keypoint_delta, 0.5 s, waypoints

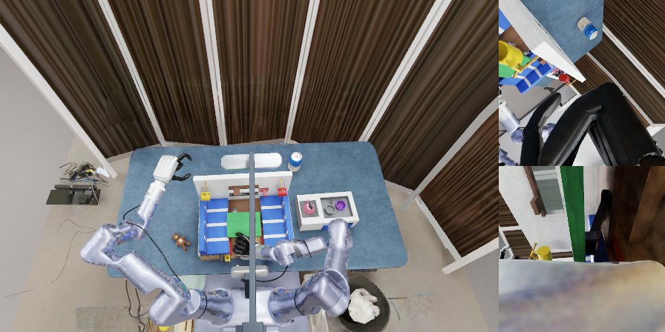R -59 1274 396, -52 -2 85, -8 100 -3, 9, tips -16 97 115, -32 108 141, -31 77 88, -46 80 76, -61 81 63. L -241 1012 589, 87 45 22, 11 -61 78, 52, tips 22 87 123, 42 131 141, 32 81 73, 48 82 65, 64 82 55. Camera 1389, 0 86 51, 100 0 0

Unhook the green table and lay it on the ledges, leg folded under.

R508515497498499498497480499t500500500i500500500m500500500l500500500 L499501500501497503500503496t500501499i500499500m500500500
